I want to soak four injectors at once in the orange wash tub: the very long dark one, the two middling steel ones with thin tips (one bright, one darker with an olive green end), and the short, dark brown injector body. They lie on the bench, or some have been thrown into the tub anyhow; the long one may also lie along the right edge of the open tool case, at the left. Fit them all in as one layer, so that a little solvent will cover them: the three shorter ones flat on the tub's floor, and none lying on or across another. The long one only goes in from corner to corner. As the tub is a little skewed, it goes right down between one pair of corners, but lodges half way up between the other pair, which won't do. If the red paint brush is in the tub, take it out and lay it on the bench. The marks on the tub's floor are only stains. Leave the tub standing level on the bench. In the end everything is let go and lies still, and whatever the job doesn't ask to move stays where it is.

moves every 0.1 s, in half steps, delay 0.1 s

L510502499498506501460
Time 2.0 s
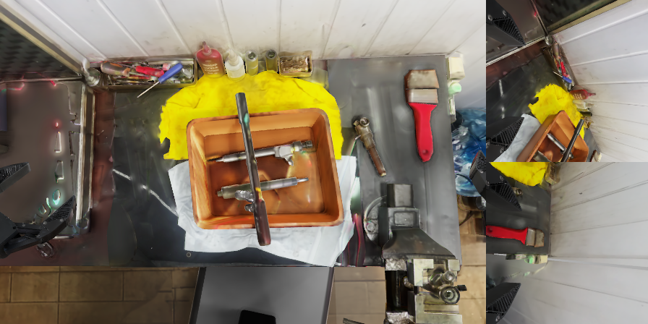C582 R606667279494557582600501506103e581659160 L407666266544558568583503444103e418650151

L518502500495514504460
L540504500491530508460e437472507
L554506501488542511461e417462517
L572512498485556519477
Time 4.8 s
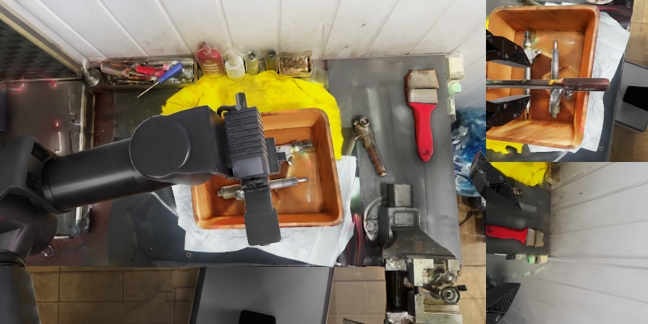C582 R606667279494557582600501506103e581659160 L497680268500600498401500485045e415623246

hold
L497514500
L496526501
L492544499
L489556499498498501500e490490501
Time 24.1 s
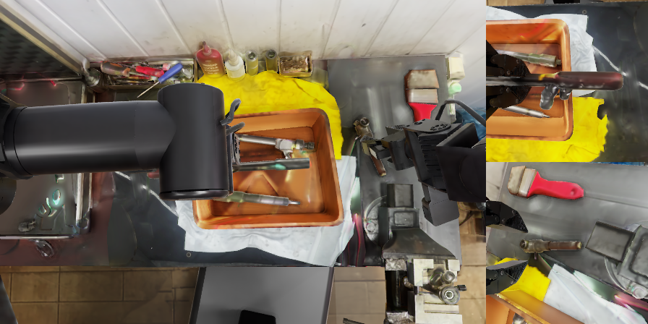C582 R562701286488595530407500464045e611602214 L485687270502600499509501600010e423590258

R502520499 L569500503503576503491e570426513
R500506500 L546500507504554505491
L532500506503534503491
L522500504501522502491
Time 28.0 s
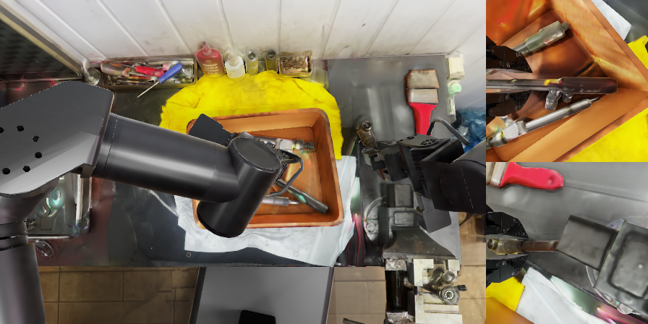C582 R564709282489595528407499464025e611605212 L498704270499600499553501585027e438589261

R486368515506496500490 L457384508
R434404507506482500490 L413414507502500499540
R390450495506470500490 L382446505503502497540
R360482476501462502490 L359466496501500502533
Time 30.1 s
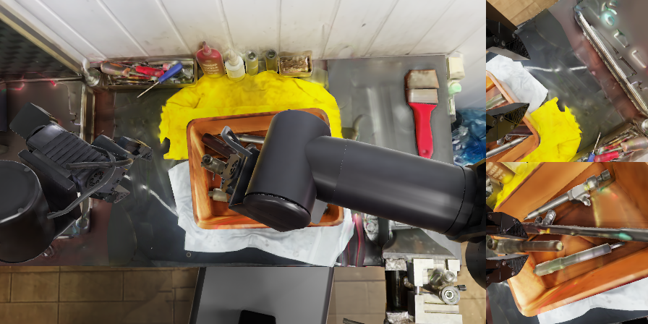C582 R484690268471595513457499410025e568600238 L439675266500600500556500583069e382568222

R497494503
R498496501
hold
hold
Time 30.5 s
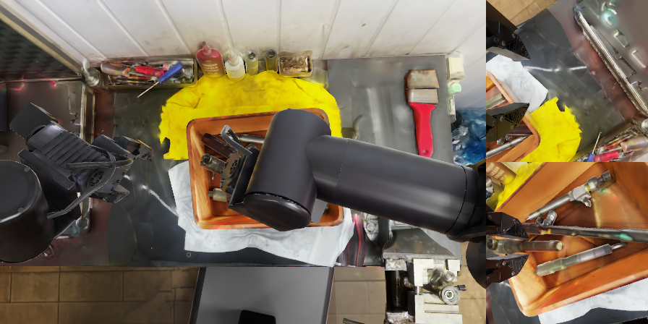C582 R484689268471595513457499410025e568600237 L439675266499600500556500583069e382567222

hold
R500512500
R503524500501502502490
R505554496500504500490
R508576493500506500490
R505576490
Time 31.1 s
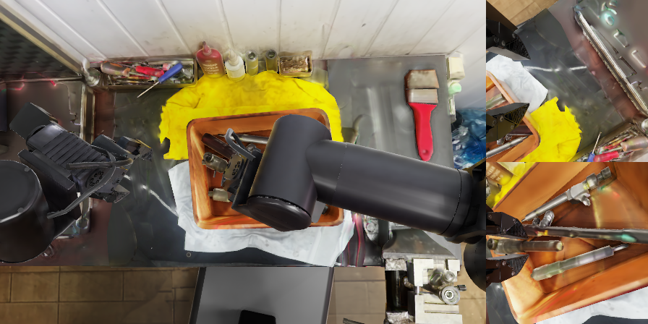C582 R484695269470594516455501411025e568603237 L439675266499600500556500583069e382567222

R502566490
R500548494
R498536491
R498530494
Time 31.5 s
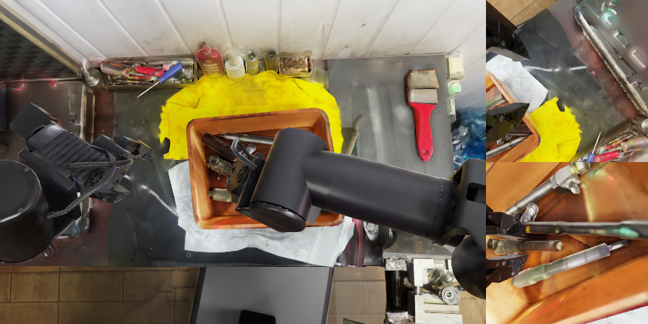C582 R485707268470594516454500411025e567610235 L439675266499600500556500583069e382567222

R499528496e493526492
R500518494499500498514e496524493
R496508490497500500511
R496502495498500501509
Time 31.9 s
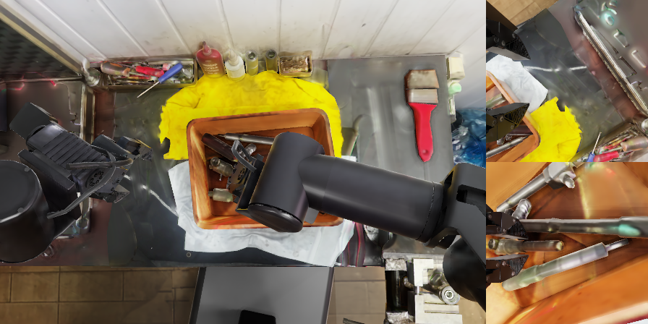C582 R485710268471594516454501411029e567613234 L439675266499600500556500583069e382567222

R502506496
R503506495
R503506495
R502506496
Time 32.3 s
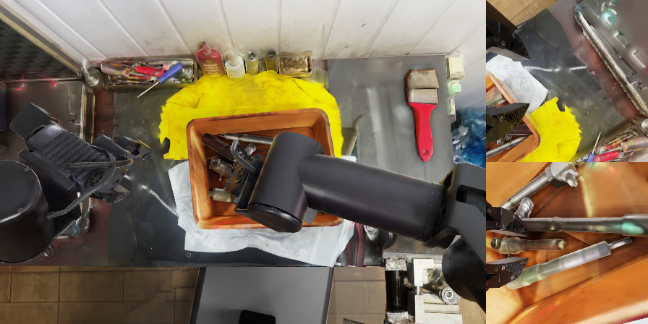C582 R484710268470594515454500411035e567613234 L439675266499600500556500583069e382567222

R502504499
hold
hold
R500488500
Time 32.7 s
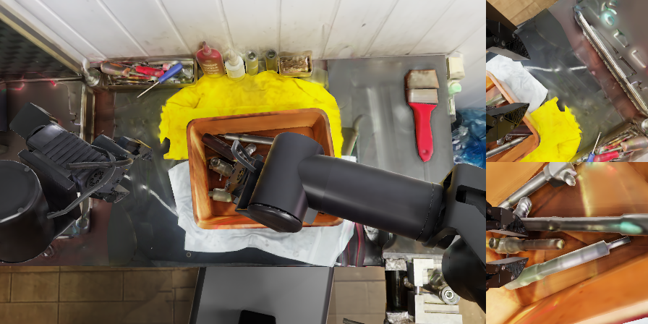C582 R484710268470594515454500411035e567613234 L439675266499600500556500583069e382567222

R499474498
R500440503
R500416506
R515392511502504499500
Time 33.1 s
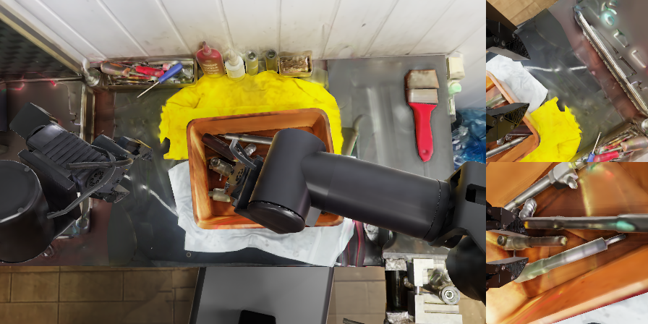C582 R485703267471595514454499411035e568610235 L439675266499600500556500583069e382567222

R530380511500510497500
R570396516499522493535
R601418515497532487535
R603440514494530487526
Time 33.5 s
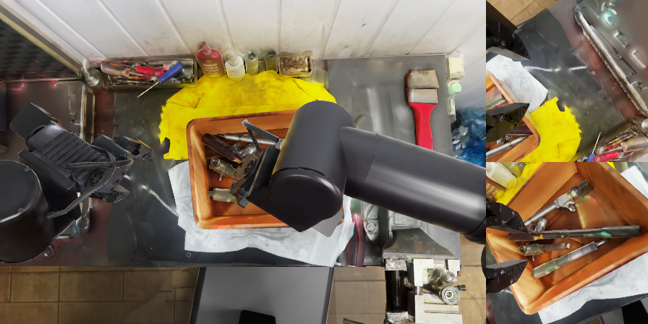C582 R494683267476596514444499417052e575600236 L439675266499600500556500583069e382567222

R586450513495524491509
R560466508496518493500
R542476509500512494500
R518488505
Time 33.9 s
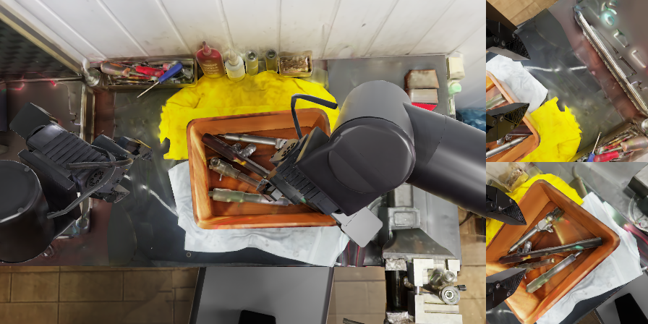C582 R510674268485598513431499428069e583593234 L439675266499600500556500583069e382567222

R508496503
hold
hold
hold
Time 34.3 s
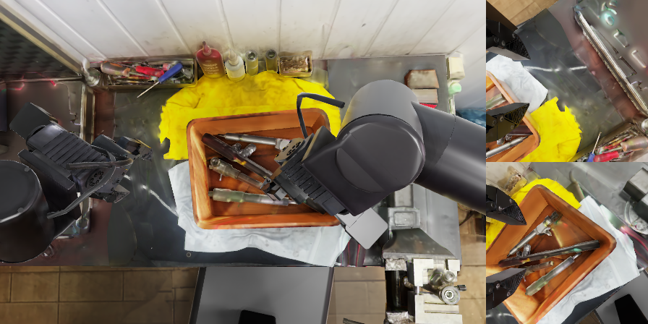C582 R511673268486598514430500428069e584592234 L439675266499600500556500583069e382567222

hold
hold
hold
hold
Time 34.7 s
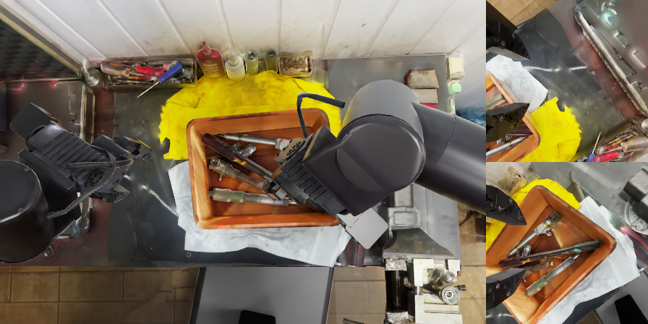C582 R511673268486598514430500428069e584592234 L439675266499600500556500583069e382567222

hold
hold
hold
hold
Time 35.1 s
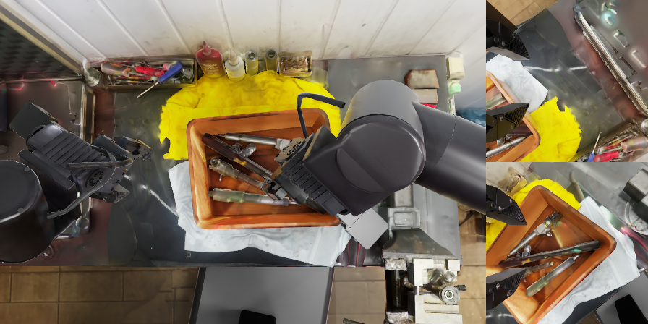C582 R511673268486598514430500428069e584592234 L439675266499600500556500583069e382567222

hold
hold
hold
hold
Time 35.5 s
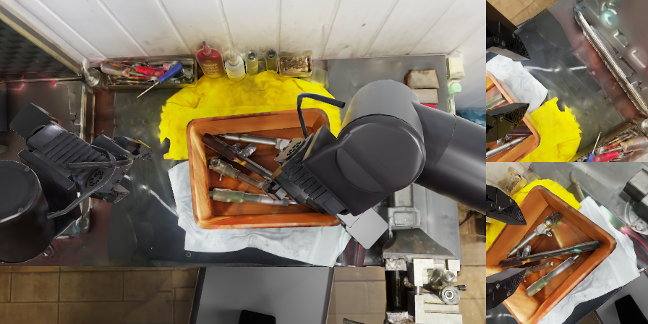C582 R511673268486598514430500428069e584592234 L439675266499600500556500583069e382567222

done
